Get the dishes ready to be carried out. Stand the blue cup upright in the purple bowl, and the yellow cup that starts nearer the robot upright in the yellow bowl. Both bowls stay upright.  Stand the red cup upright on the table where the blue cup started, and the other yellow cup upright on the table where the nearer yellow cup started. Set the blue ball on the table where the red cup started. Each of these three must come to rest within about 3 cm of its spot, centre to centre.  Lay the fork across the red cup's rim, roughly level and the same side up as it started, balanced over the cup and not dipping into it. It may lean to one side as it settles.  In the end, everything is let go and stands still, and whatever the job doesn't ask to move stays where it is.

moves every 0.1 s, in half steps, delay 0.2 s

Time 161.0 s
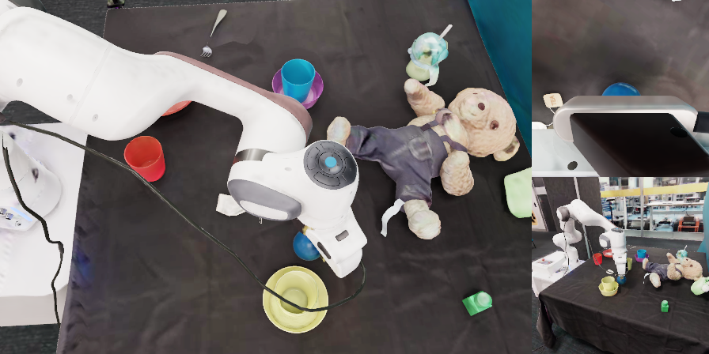C563 R522695317501600500556499417079e412603344

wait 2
R500526500
R500552500
R500560500
R501546498
R498522499
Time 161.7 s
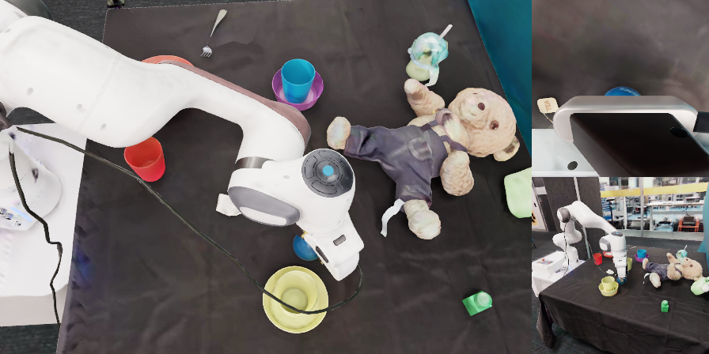C563 R522702317501600501556500417079e414605343

R500516500
R501508498499500502460
R501502498499500502460
R501498498499500502472
R500498500497500501480
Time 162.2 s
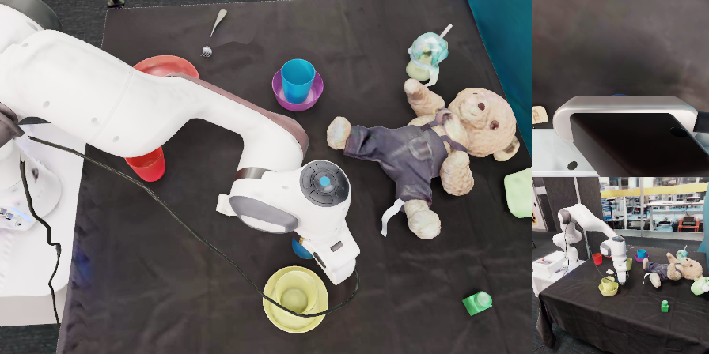C563 R522707317501600501556500417059e416607342

R500500500498500499480
R501500498498500499480
R498488499
R498476499
R498458499
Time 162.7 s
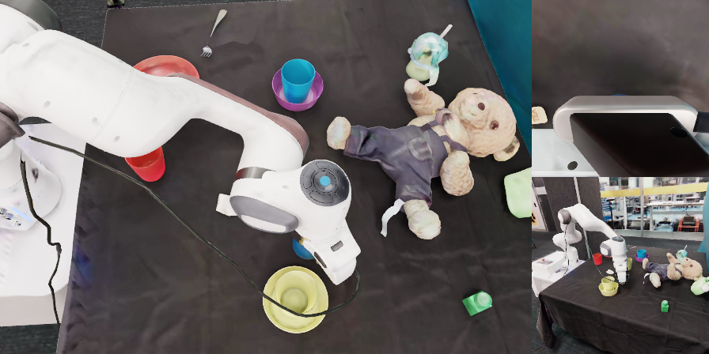C563 R522707317501600500556500417055e416607342

R498448499
R497466501
R497490501
R500506500
hold
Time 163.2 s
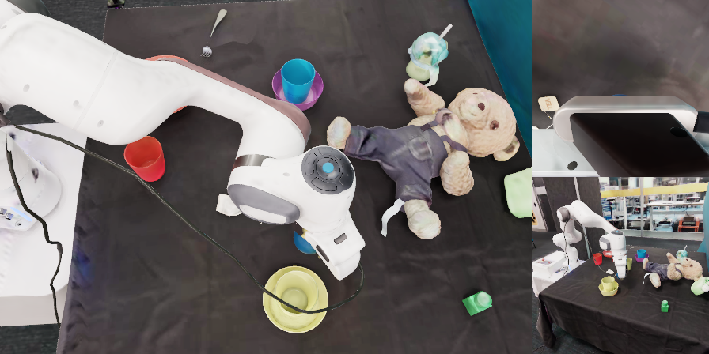C563 R522699317501600500556499417055e413604343

hold
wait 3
R475494507499494502490
R453490515500488500490
R439494518500478500490
R445502515501468498490
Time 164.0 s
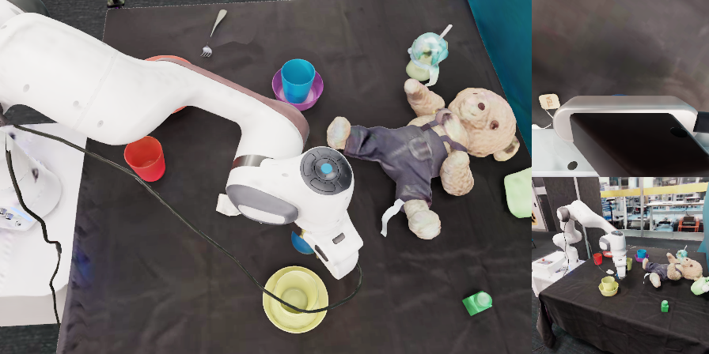C563 R520699318500600500559500419055e412603344

R455518514500474500490
R464518512501484498490
R468514512501488498490
R481506505
R491512500
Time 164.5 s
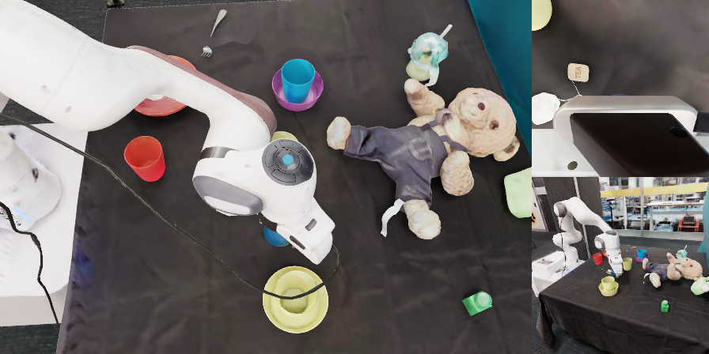C563 R508701321500600500574500433055e404596346

R500518500
R500520500
R500518500
R500514500
R501516498
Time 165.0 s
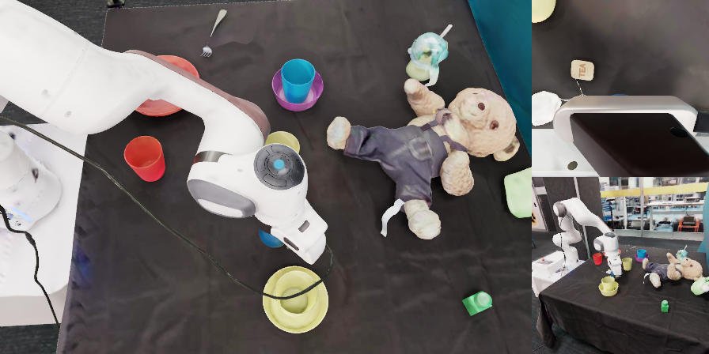C563 R506704322500600501575500434055e404596346

R501512498
R501508498
R500504500
R500504500497500501525
R500504500497500501525
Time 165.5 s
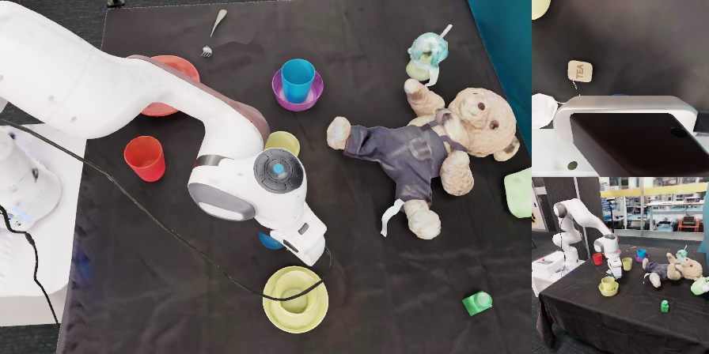C563 R506707322500600501575500434055e405597345

R501502498498500499517
hold
hold
hold
hold
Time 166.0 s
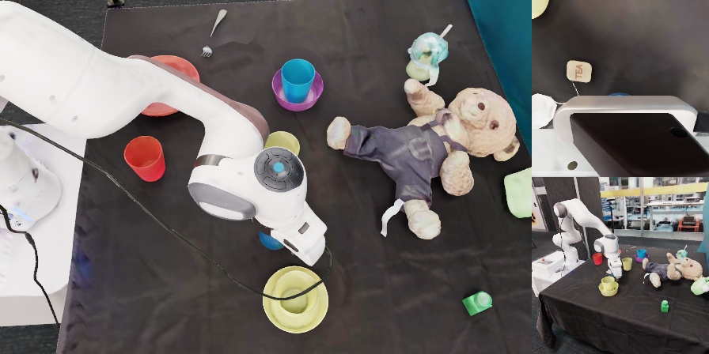C563 R506707322501600500576500434079e405597345

hold
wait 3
R500472500
R499444502
R498428512500504500460
R497434526502510501460
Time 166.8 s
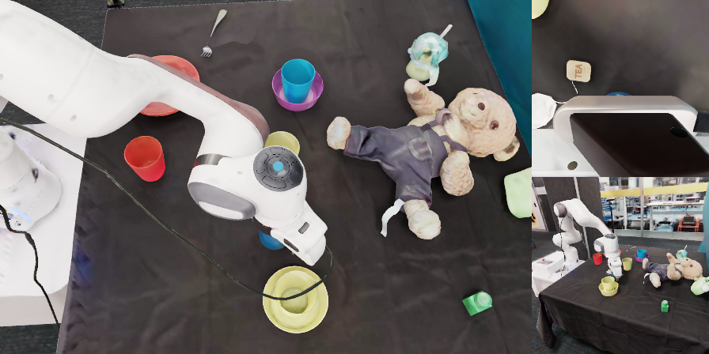C563 R506704321501600500576499435079e404596346

R500454544500518500468
R502460554497524501488
R501470563496528500500
R499476562494530499500
R500484560495528497500
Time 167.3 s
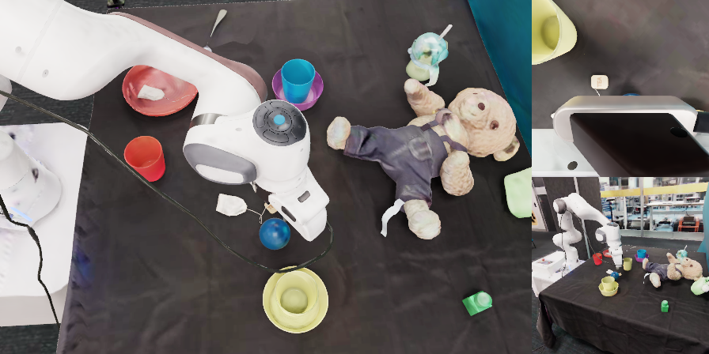C563 R507690331501600498565498424032e398591351

R499486562495528497500
R499488562497528498500
R500488564496528500500
R500490564496530500500
R500490564494530499500
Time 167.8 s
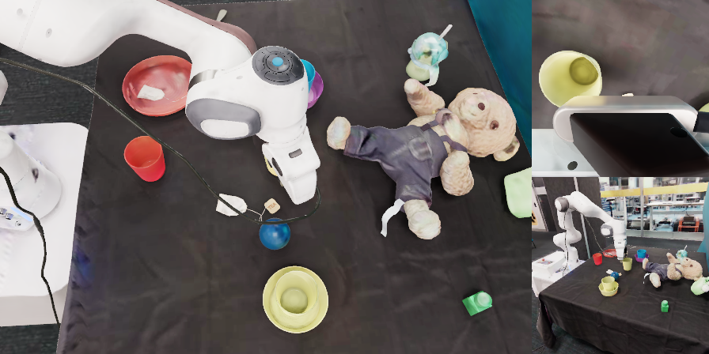C563 R507686348502600494542494409032e396589357

R501490563495528497500
R501492556496524500500
R501494535497516501500
R502502524497512501500
R503512523498510499500
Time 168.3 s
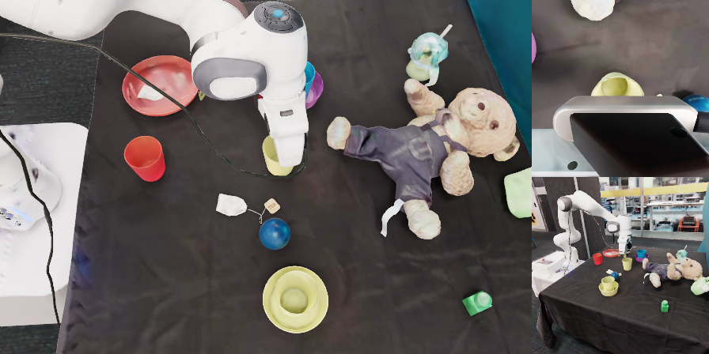C563 R508684364502599490519490402032e396589361

R502514529498508499500
R503508523498506499500
R501506514498506499500
R502506513
R502506513500504500500
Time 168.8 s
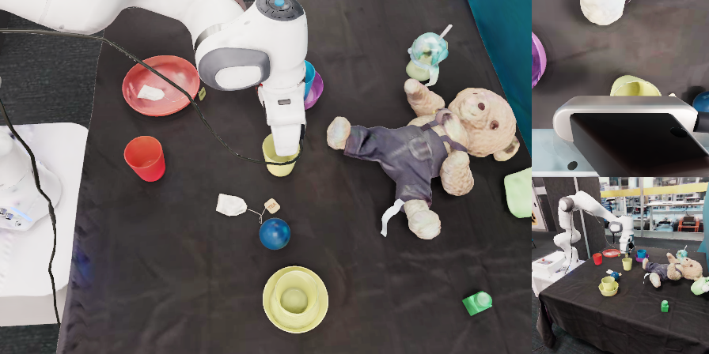C563 R508687370502599488511488401032e397590362

R502506513500506500500
R501504514
R501502510
hold
hold
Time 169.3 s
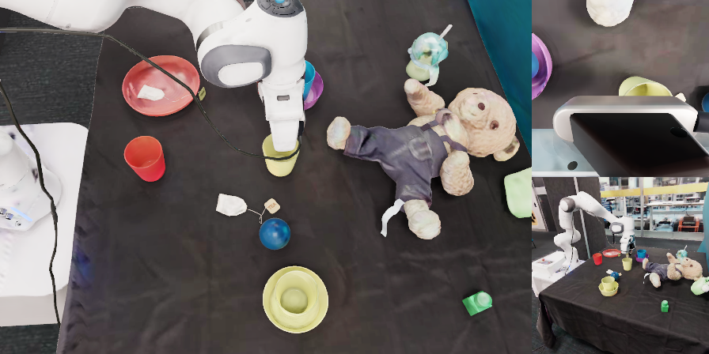C563 R508688373501599488508488401032e398591363

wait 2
R501526498
R501550494
R501554494
R501536494
R498510499498502499467
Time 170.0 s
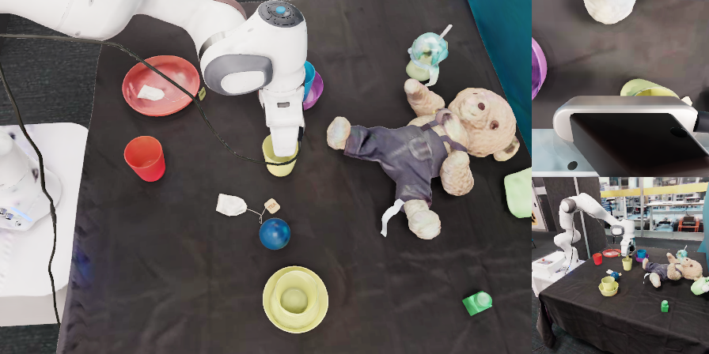C563 R508695373501599488508488401032e401592363

R497502501498502499467
R499500502500500500484
hold
hold
hold
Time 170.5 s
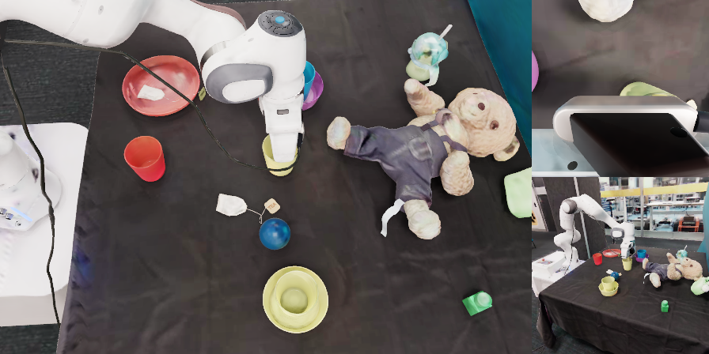C563 R508698372501599487507487401004e402593362

R498486499
R498472499
R498446499
R497432501
R497458501
R497490501
R500510500
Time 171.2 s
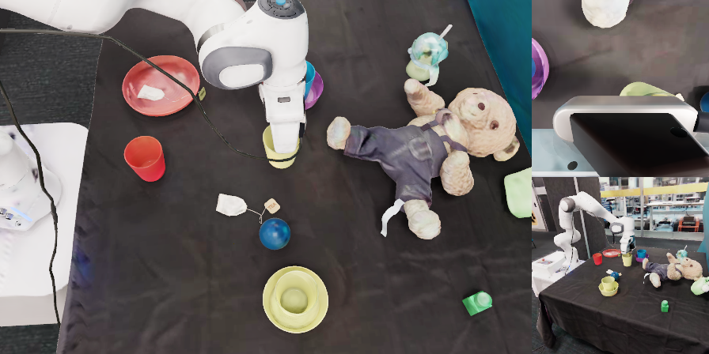C563 R509687372502599488507487401004e399591363

hold
R500496500
hold
hold
hold
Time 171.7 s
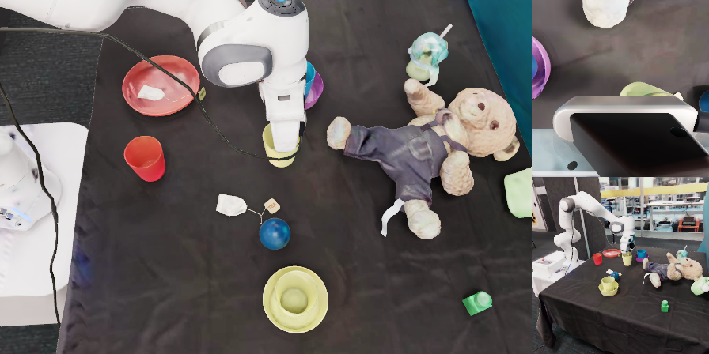C563 R509687372501599488507488401004e397590363

hold
R488482484
R479464468
R468468452
R462486449
R463504447
R466502446
R465500448
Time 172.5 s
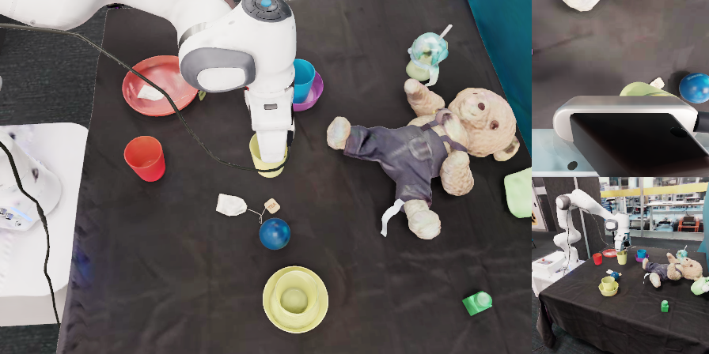C563 R503682363501599487507487401004e391587362

R465502448
R464504445
R464504445
R465504448
R465502448
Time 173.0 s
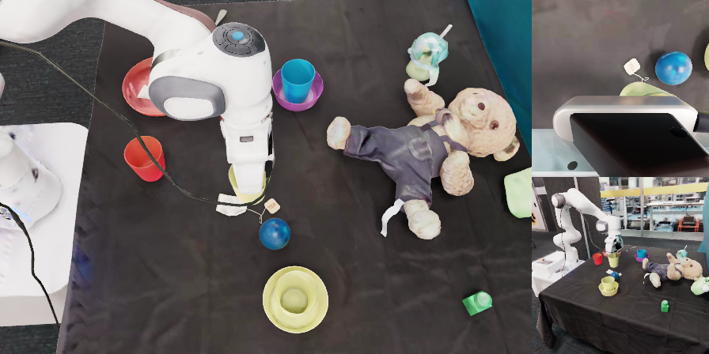C563 R492682347501599487507487401004e382584361

R466504446
R464506445
R465510448
R467512449
R474526457
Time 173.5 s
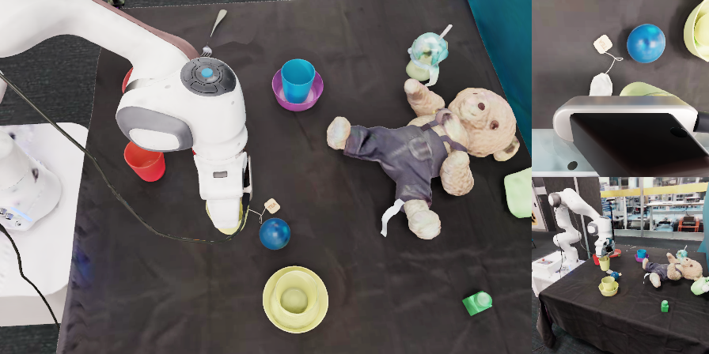C563 R484683334501599487507487401004e377583360

R481534469
R489530482
R499526490
R502524497
R503528499
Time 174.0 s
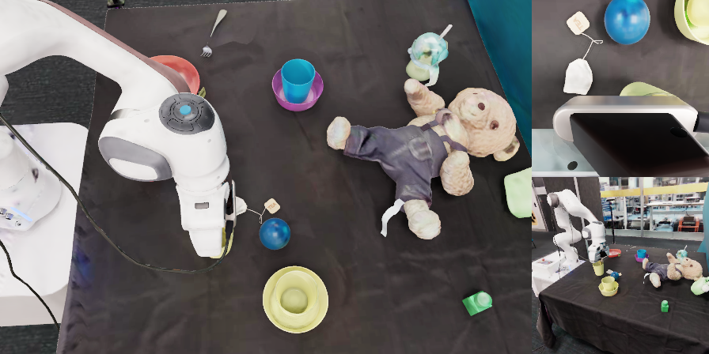C563 R477690324501599488507488401004e376582359

R503522499
R501516498
R501514498
R504516498
R504516498
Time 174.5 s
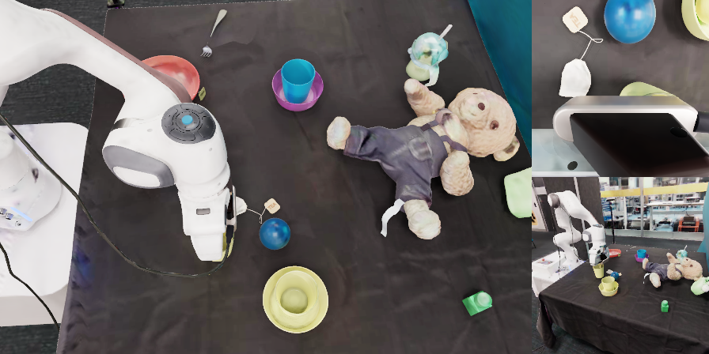C563 R477695324501599488507488401004e379583358

R504512498
R501508498
R501504498498500499519
R501504498498500499519
R503502499500500500512
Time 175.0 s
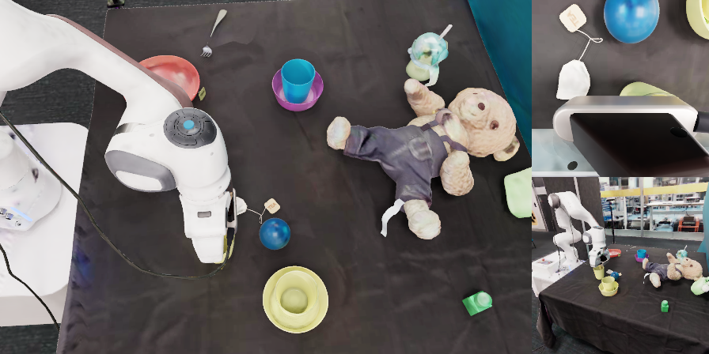C563 R477697324501599488507488401007e380584357

hold
hold
hold
hold
hold
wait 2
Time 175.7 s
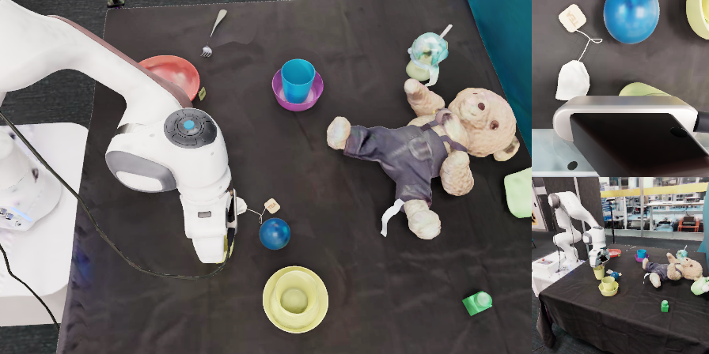C563 R477698324501599488507488401021e380583357

hold
R500472504
R500442509
R494434531500496500510
R490450550500492500510
R493480565502488501505
R493488565502484501500
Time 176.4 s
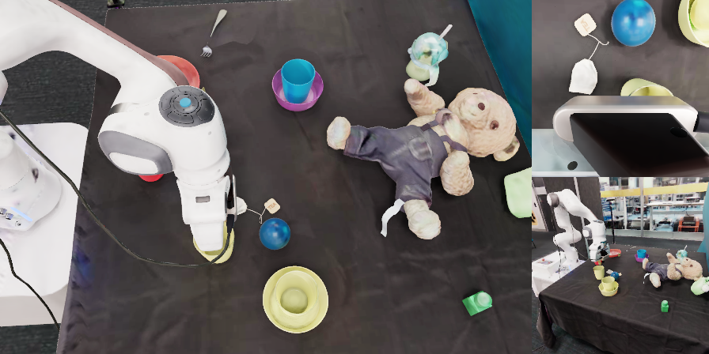C563 R477687328502599488510488401029e374582360

R490496566502482501500
R489498568500482500500
R490502566502484501500
R492504567502484501500
R492506567502482501500
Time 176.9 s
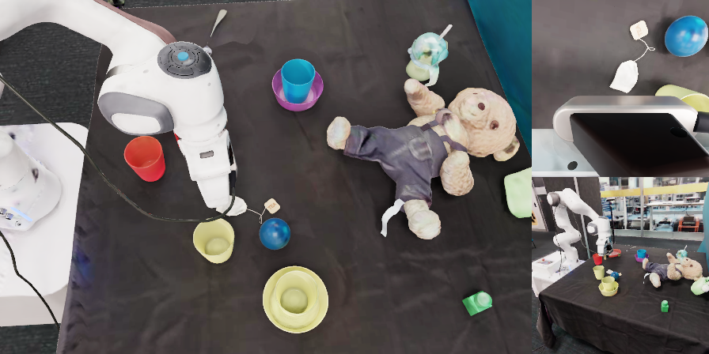C563 R476685344502599489524489404031e369581363

R492504567500482500500
R492502567500482500500
R491504564502482501500
R492504567502482501500
R493504565502482501500
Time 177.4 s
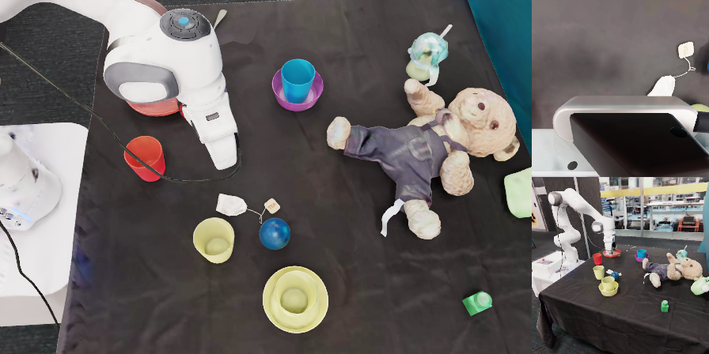C563 R474687364502600491542491410031e368581365

R492506567500484500500
R492506567502484501500
R495508566502482501500
R497506567502482501500
R498506565502484501500
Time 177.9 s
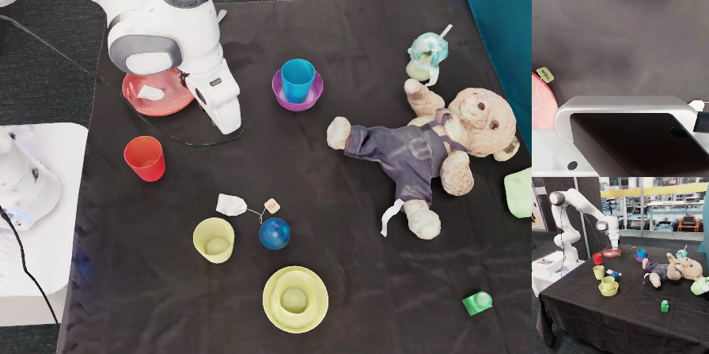C563 R472688383503600493557493418031e368581367

R497506567502482501500
R495506566502482501500
R497506567500482500500
R497506567500482500500
R498506565502482501500
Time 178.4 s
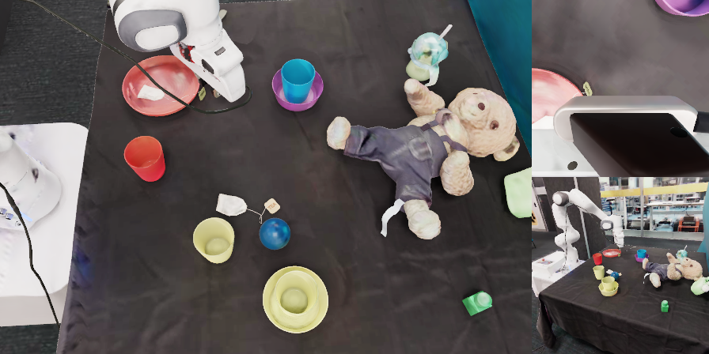C563 R471689401502600495571495429031e371582369

R498506565502484501500
R498504565502484501500
R496506569500482500500
R495506566500482500500
R498506565500482500500
